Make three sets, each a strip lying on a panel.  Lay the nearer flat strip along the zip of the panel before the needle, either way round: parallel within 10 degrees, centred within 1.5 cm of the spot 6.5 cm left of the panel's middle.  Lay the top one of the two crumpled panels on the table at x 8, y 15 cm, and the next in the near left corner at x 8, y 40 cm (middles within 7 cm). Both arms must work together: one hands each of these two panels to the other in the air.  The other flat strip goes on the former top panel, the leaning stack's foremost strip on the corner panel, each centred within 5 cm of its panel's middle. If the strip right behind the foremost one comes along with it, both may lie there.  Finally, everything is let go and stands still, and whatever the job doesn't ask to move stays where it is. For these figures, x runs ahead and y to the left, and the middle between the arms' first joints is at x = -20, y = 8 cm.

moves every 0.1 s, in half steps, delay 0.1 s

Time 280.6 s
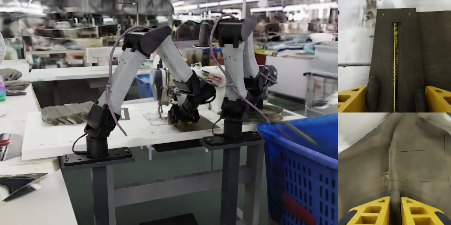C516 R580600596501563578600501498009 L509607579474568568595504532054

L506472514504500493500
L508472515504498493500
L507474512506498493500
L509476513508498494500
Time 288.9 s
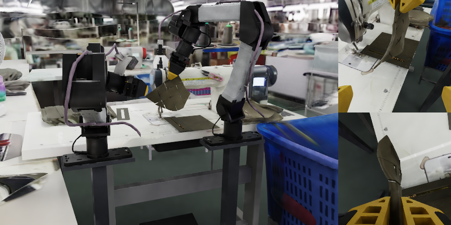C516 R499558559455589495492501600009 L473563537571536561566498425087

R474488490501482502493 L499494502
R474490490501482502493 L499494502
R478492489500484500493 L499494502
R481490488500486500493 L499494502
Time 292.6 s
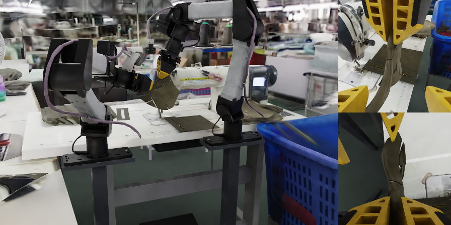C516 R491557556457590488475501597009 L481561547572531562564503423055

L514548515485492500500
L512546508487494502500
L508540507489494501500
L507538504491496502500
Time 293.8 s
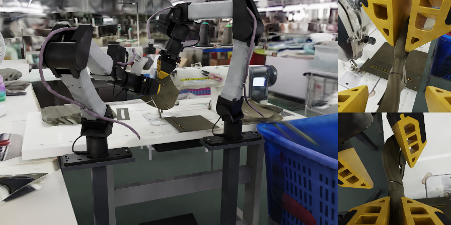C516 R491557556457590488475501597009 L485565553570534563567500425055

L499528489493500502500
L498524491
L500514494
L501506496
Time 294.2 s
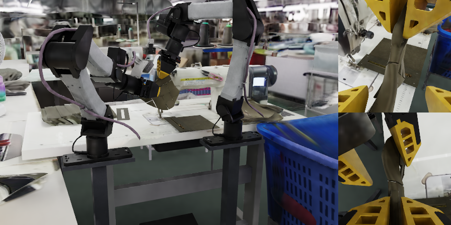C516 R491557556457590488475501597009 L485568552570536562567499425055

hold
hold
hold
hold
L498500499500500500460
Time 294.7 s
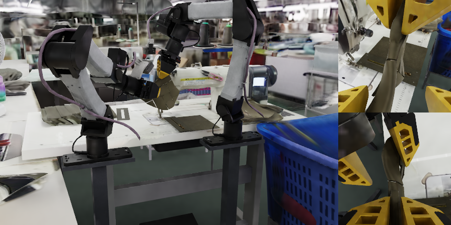C516 R491557556457590488475501597009 L485569552570536562567499425055

L498500499500500500460
L500500500500500500467
L500500500500500500484
L500500500500500500492
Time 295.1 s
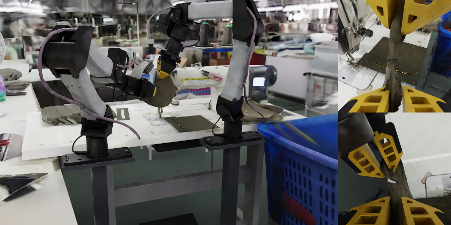C516 R491557556458590489475501597009 L485569552570536562567499425008

L500500500500500500492
L500500500500500500492
R499500498493500517493 L493496496495500515492
R499500496488500532493 L486492492489500530492
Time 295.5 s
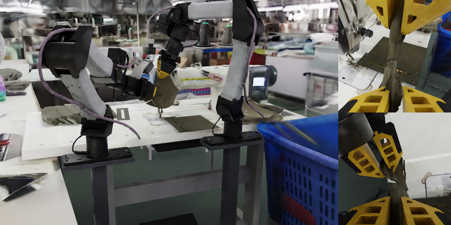C516 R491557556457590488475501597009 L485569551570537561567498425008

R498500491482498545493 L483482495489500543492
R501496490481498551493 L482482499493502550492
R500498492479498550493 L481482501495504553492
R500500492479498550493 L480482503494504555492
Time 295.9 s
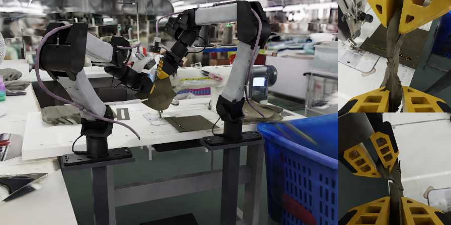C516 R490557555439577483475502597009 L483566549560557557567503426008

R498502491478498552492 L482480503494506555492
R499500489478496552493 L483480501492506554492
R501498490482496539493 L489484503497506539492
R501496490483496535493 L492484506498504535492
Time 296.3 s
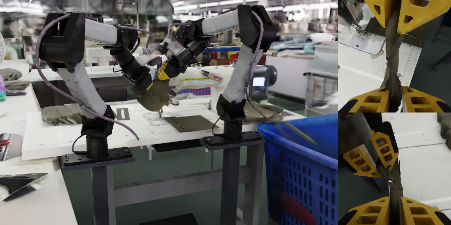C516 R490557555422558477475504597009 L480564548543575550564514424008

R500498492483498537493 L493484502494504534492
R503498490483498537493 L495484503492504533492
R505496489479498535493 L498482501492506533492
R505496489477498535493 L498480499492506533492
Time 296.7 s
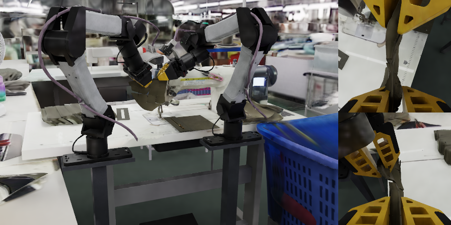C516 R489557555413543475473502596009 L478562547529584546561522423008

R505496489475498536493 L499480502492506533492
R506498487476498524493 L501486502495506524492
R508498486476498512493 L506492502497506511492
R509500490481498507493 L508496500499506504492
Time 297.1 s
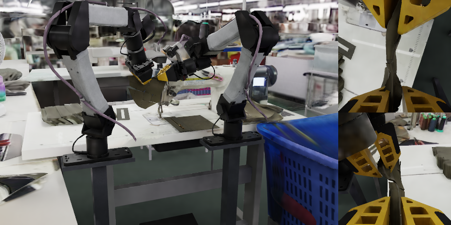C516 R489557554408528473472503596009 L477559547515589543556528422008

R509500492488498507493 L508496500
R507500492489498507493 L508498500
R506500493490498505493 L508498500
R506500493491498503493 L506498502
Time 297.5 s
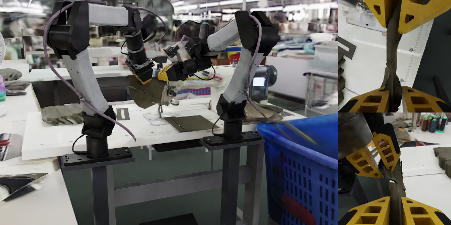C516 R489557554408526472472506596009 L477559547515589543556528422008

R504500495495498503493 L504498501
R502502494
R500502494
hold
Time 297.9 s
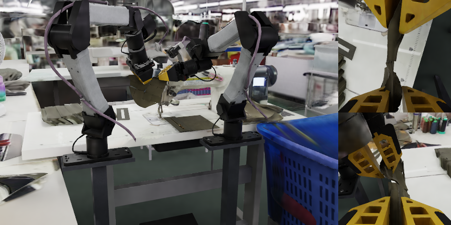C516 R490557554407524471472508596009 L478559547515589542554529421008

hold
hold
hold
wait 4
R500500500500500500539
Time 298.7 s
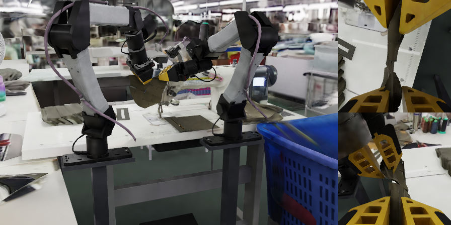C516 R490557554407524471472508596009 L478559547515590542554528420008

R500500500500500500539
R501504502501502498524
R500512508500506494500 L498496501
R499514510500506494500 L497494503
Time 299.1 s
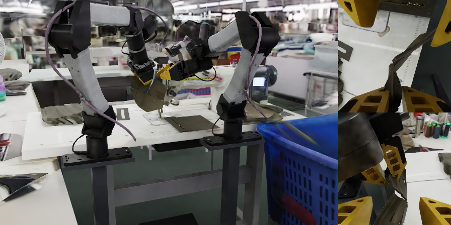C516 R490555552407520469470507595046 L478560547516590540553527420008

R500514508500506494500 L497494503
R528508519506514487500 L485496502492490498492
R555498527512522481500 L475496501483484495492
R556478536527520485500 L475496501479482492492
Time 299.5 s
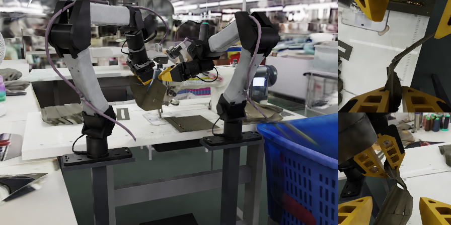C516 R493558552408525471475518595046 L477559546515591539554525420008

R558466544543520488500 L474500503472478488492
R566476545540526485500 L471502500467476484492
R569494542533530481500 L458504521470472483492
R564502536527532479500 L449508537474470484492
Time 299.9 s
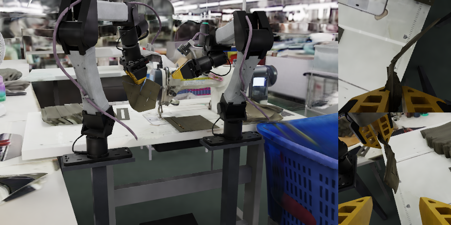C516 R505556557407536488493515599046 L471559546514595526565511425008

R543500525520520483500 L463506533483480487492
R537502522513518483500 L466510538490486491492
R538506520507520483500 L465510548496488493492
R544506521507524483500 L453514561497486495492
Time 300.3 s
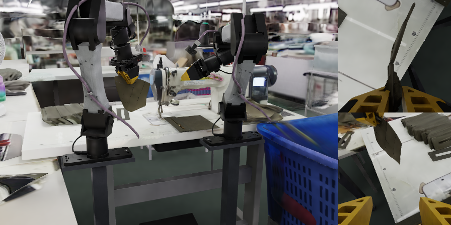C516 R512558560411545504509510599046 L464561553516597520575501434008

R531500514506516487500 L465512548499490498492
R531504514504516487500 L464510550501490498492
R537506515502518486500 L459508559501488498492
R545508518503524484500 L448514570501484498492
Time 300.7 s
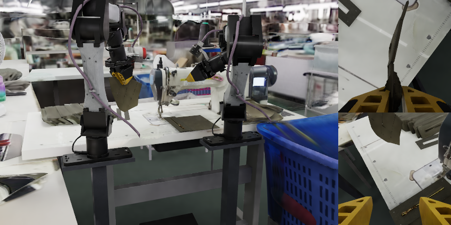C516 R518560563415551514522509597046 L457562561515597519580500440008

R531504514504516487500 L460514551501490498492
R532506512502516486500 L460518549501488498492
R538508511498520485500 L456516556501486498492
R546512514498524485500 L445522567500482500492
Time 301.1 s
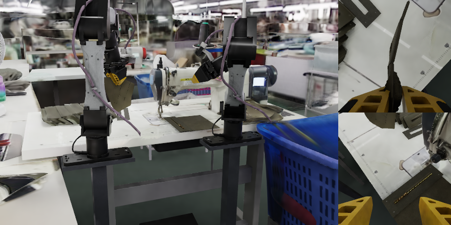C516 R524562565421556524533507594046 L450565570513597521585500447008

R533506510500518487500 L458522548498486499492
R543512511498522485500 L492530512500486500492
R558520515495530482500 L519538487504484501492
R574530518493536481500 L535556460508484502492
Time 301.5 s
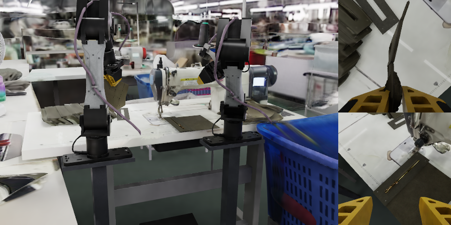C516 R531563567429561534546505589046 L445568578512597523588500453008

R577536515493534481500 L544560442510486503492
R572540509493528483500 L540550443513488504492
R573544507495522488500 L533550445515486506492
R575546508497518489500 L528556448517484507492
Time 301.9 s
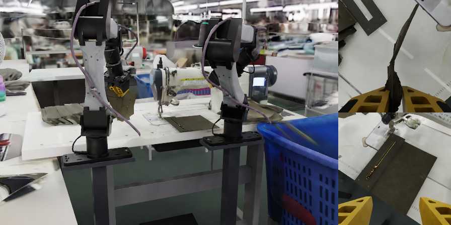C516 R543568570443568546565503576046 L453577572511594532590504456008

R576548510498514491500 L529560446517484507492
R552534507500506492500 L513546456508486507492
R551536505502504492500 L511550455510484507492
R559540505502506494500 L514554460519482508492
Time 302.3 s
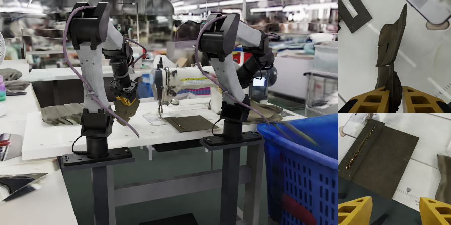C516 R554574571450571550573503568046 L460585566509590542591510459008

R567544505501508496500 L521558452521482508492
R549536502 L508546459512482508492
R540530499501502496500 L498540466510480507492
R537526503503502497500 L495534474514480508492
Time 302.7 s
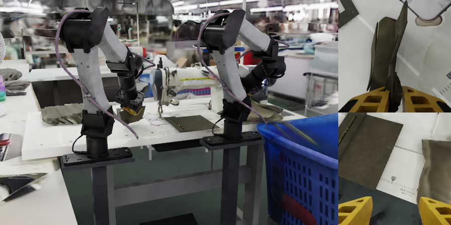C516 R564580573454571553577503563046 L466592561506585552592516463008

R535526502 L498534472512484508492
R529524500500502500500 L493532473510484507492
R523520501 L490526478508486507492
R521516500 L489522480508486507492
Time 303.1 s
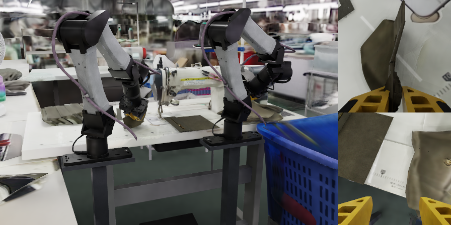C516 R570584573456571555579502561046 L468596558502582558593520468008

R517514499501500498500 L489518482509488505492
R518512501 L489518482507488504492
R518512501501502498500 L489518482507490506492
R518514501 L489520482507490506492
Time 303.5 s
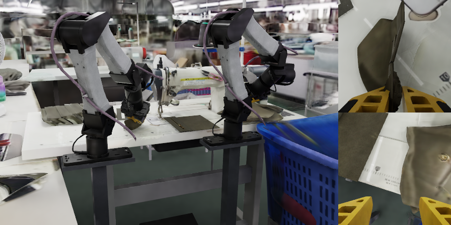C516 R572586573457571556580502560046 L470598557501579561593522471008

R513510500 L486518485505490506492
R506508500 L481516486503490505492
R506504500 L481514488500492506492
R504504499 L483514487498494506492
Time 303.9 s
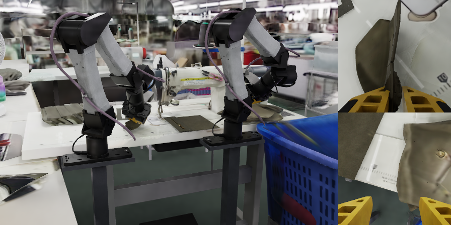C516 R574587573458571556581502559046 L470598556500577564594522474008

R504504499 L485514487498494506492
R504504499 L485514487498494506492
R504502501 L484512489499496504492
L490508493
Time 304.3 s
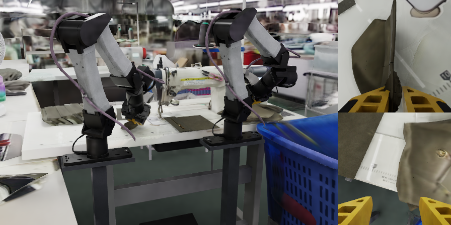C516 R574587573457571556581502559046 L469600555497577563594524475008

L494502498
hold
L499496502
hold
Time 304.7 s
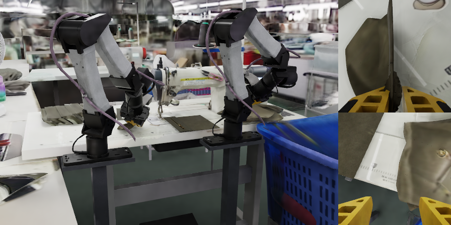C516 R574587573457571556580502559046 L468601554496578563594525475008

hold
hold
hold
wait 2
R485514521505500504482 L502502501500500500540
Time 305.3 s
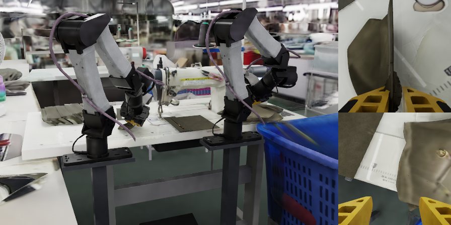C516 R574587573457571556580502559046 L468600555496577563594524475008

R471528541510500507482 L502500501500500500540
R447538545509502517491 L500502500499500502537
R438556525502504528500 L498494499499500502513
R446568513498506529500 L498488499499500502506
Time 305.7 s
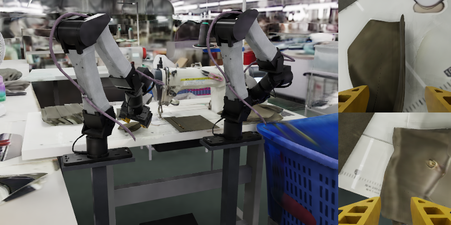C516 R574591581461568561579491561029 L468600555497577564594524476056

R456564499493504525500 L500460500
R461550490491502522500 L503434505
R470532489495502517500 L510404516505508491500
R472524489496500513500 L515388521509514484500
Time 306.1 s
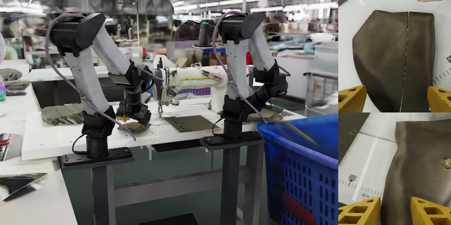C516 R571600583458567562581496559029 L466596552494580560593526475059

R472516489497500511500 L516410515506518485500
R474512490497500511500 L516426509501530482500
R474510490497500511500 L514436502496540478500
R474508488497500511500 L518448501497536482500
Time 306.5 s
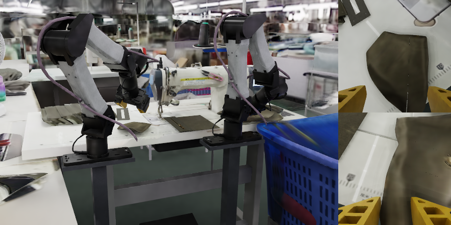C516 R571602583458566562581497559029 L466584553503579561593519470059

R474508488497500511500 L529444502502540480500
R474508490497500511500 L527448500500540479500
R479506492498500508500 L521444498500538479500
R485506494 L526450504503532484500
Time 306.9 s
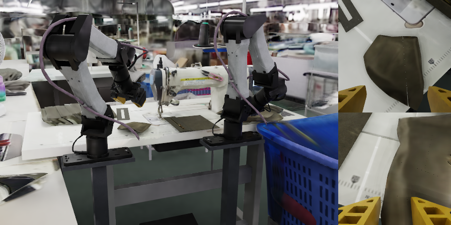C516 R569602582456565562581499559029 L465579552517580558590511458059

R492504493 L526452504505530485500
R497504495 L522456502502528486500
R499502498 L518456501502526486500
L518456503505524485500
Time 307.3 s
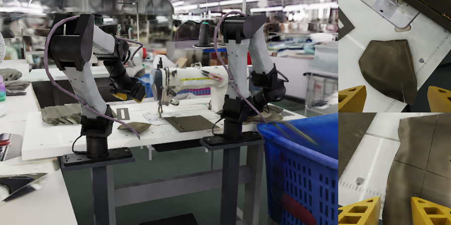C516 R568603582454564562581501559029 L466576551528579554586505449059

L518458503504524487500
L516460501502524486500
L517462505503522489500
L517470507505516491500
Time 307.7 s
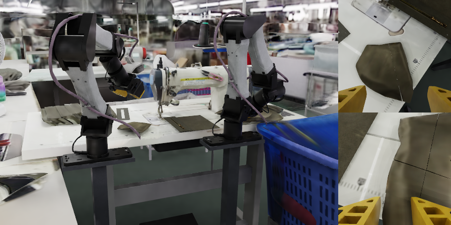C516 R568603582454564561581502559029 L466572551535578552582501443059

L515476505504512493500
L511478505502510492500
L511480505502508494500
L511480505502508494500
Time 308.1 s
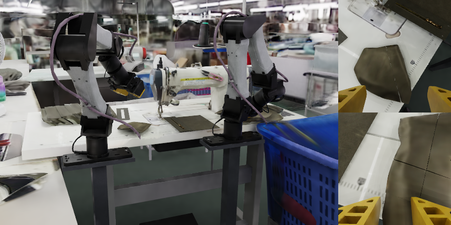C516 R568603582454564561581501559029 L467571551538577551580500440059

L509482505504506495500
L506490502
L502496501
hold
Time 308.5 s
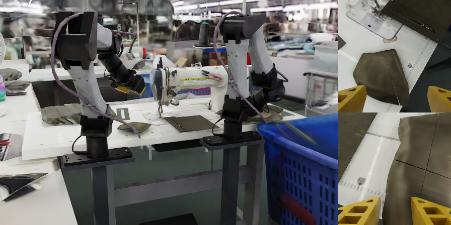C516 R568603582454565561581501559029 L468569551541575551578499438059

hold
hold
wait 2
R502492501
R502484501
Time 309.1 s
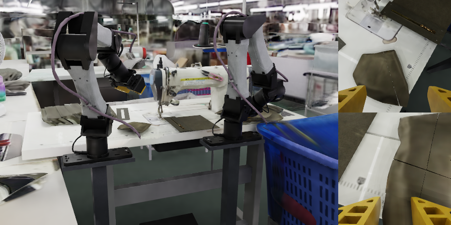C516 R568603582455565561581501559029 L468569551542575551578499438059

R496482499
R492482500
R489482503
R483492501505498506500
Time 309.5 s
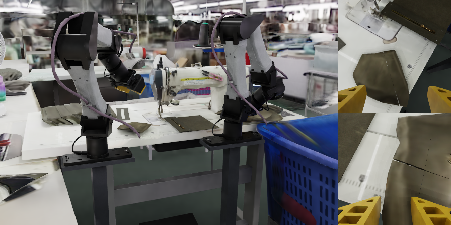C516 R568602581457567560581500558029 L468569551542575551578499438059

R481500501504498507500
R483500501504498507500
R487504502505498506500
R492506506507498506500
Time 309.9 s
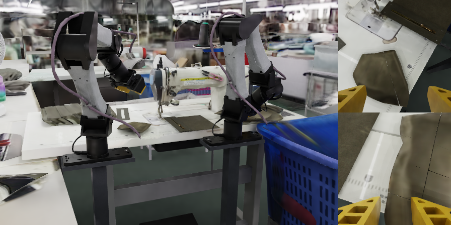C516 R566603580456567560581501558029 L468569551542575551578499438059

R492504506507498506500
R491502503504498507500
R489500503504498507500
R489500503502498507500
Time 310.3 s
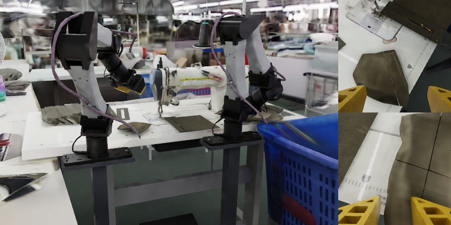C516 R566603580457567561581500558029 L468569551542575551578499438059

R489500503502498507500
R489500501502498507500
R491500502502498507500
R491500502503498505500
R494500500
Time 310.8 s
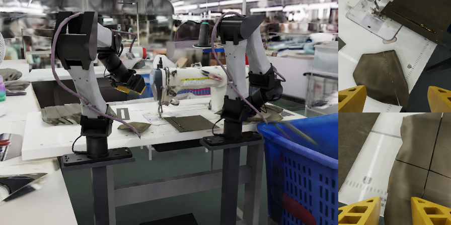C516 R566603580455566561581501559029 L468569551542575551578499438059

hold
hold
hold
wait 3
R500500500500500500472
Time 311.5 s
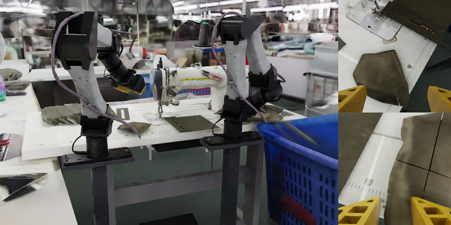C516 R565603580454565561581501559029 L468569551542575551578499438059

R500500500500500500472
R504502499498502499491
R506498502501502498492
R506498502501502498493
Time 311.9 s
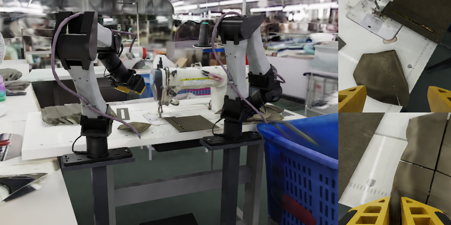C516 R564603580454564561581502559009 L468569551542575551578499438059

R506498502501500498493
R506498502
R506498502
R505496504
R504498501
R503498503
R503498503
R503496503
R503496503
R503496503
R503496503
R503496503
R503496503
R503496503
R503498503
